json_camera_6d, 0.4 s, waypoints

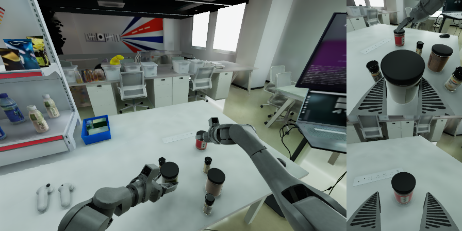R 209 140 905, -5 20 98, 100 -2 5, 115. L -24 301 663, 49 16 86, 80 31 -51, 85. Base. Camera 716, 1 -87 -49
{"right": {"position": [0.209, 0.140, 0.905], "rotation": [-0.030, -0.980, 0.195, 0.998, -0.020, 0.051], "gripper": 0.115}, "left": {"position": [-0.024, 0.301, 0.663], "rotation": [0.351, -0.936, -0.019, 0.800, 0.311, -0.513], "gripper": 0.085}, "base": [0.000, 0.000, 0.000]}

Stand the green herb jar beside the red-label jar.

{"right": {"position": [0.209, 0.140, 0.905], "rotation": [-0.030, -0.980, 0.194, 0.998, -0.021, 0.051], "gripper": 0.117}, "left": {"position": [-0.022, 0.275, 0.657], "rotation": [0.349, -0.937, -0.016, 0.799, 0.307, -0.517], "gripper": 0.055}, "base": [0.000, 0.000, 0.000]}
